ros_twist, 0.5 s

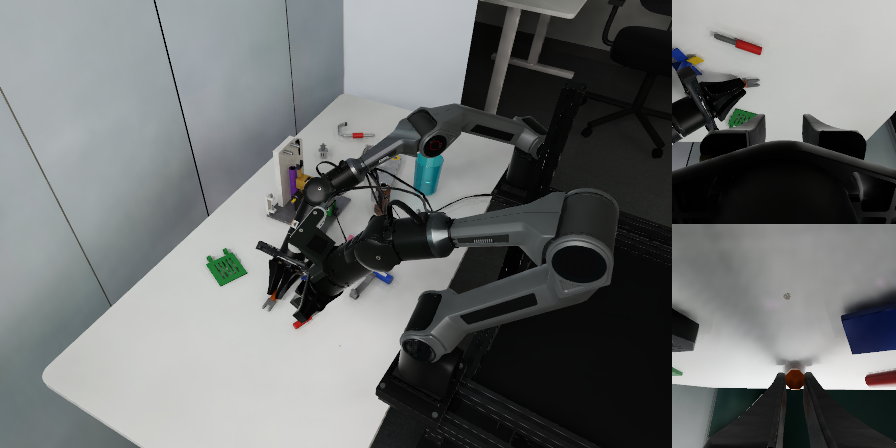R 344 241 20, 3 74 -67, -100 3 -1, 13. L 216 320 177, 57 5 -82, -7 100 1, 33. Camera -106 758 851, 37 -63 -69, -86 -51 0

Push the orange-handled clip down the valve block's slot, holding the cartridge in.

right_twist: {linear: {x: 0.009, y: -0.025, z: 0.077}, angular: {x: -0.08, y: -0.20, z: 0.12}}
right_gripper: {position: 0.000}
left_twist: {linear: {x: 0.016, y: -0.013, z: 0.008}, angular: {x: -0.05, y: -0.03, z: -0.01}}
left_gripper: {position: 0.034}
